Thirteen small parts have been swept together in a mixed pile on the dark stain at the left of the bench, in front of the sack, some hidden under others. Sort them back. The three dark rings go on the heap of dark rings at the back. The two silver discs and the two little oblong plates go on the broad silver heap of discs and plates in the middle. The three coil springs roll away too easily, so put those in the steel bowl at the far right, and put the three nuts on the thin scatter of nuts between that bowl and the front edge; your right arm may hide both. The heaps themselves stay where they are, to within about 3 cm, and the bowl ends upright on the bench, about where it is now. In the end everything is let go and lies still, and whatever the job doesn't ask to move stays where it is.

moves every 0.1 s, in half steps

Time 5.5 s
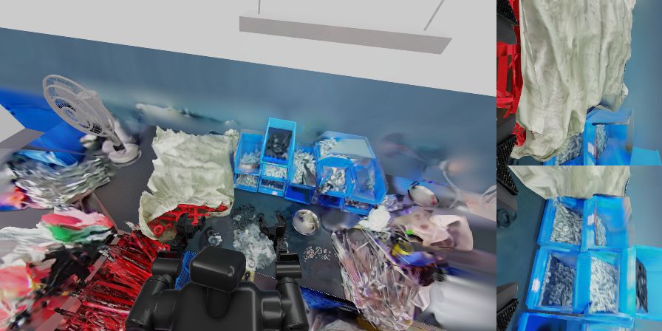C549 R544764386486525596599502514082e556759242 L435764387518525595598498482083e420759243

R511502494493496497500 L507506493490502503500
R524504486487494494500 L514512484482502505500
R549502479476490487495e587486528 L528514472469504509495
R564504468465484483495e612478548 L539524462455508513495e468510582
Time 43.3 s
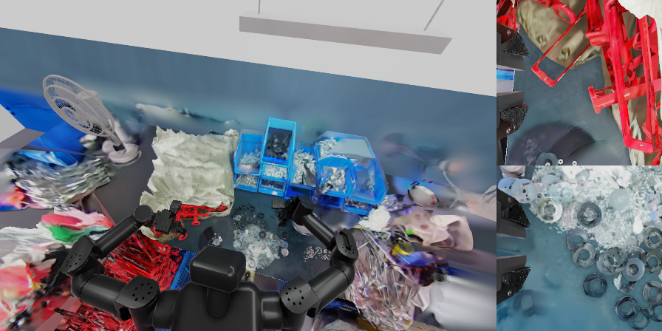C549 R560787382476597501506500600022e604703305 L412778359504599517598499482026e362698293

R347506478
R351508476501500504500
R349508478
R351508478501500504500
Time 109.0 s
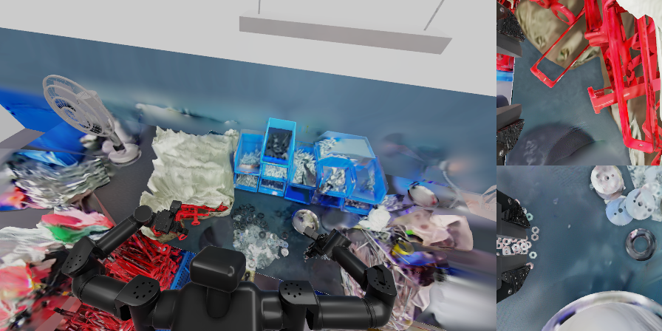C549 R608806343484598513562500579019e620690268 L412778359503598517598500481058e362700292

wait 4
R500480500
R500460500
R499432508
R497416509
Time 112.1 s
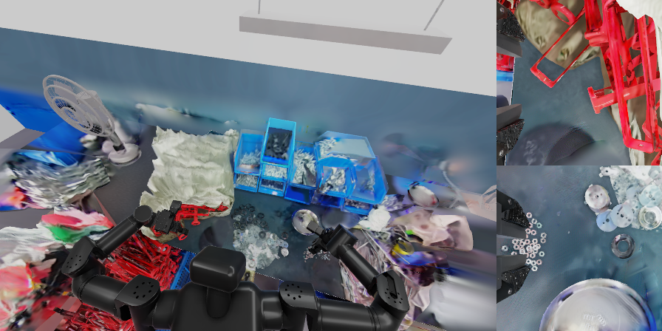C549 R608788343484598513562500579019e620684262 L412778359503598517598500481058e362700292

done
